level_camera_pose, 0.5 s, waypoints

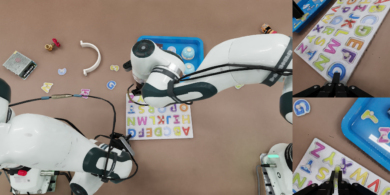R -28 954 388, -1 100 2, 81 0 58, 9. L -108 1021 201, 36 70 62, 56 36 -74, 0. Camera 1043, -3 93 35, 100 3 0
R493738347499600502581500558009 L473755300536570562556536426000

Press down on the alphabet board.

R488748347500600500593500536000 L472759300535571561555537425000
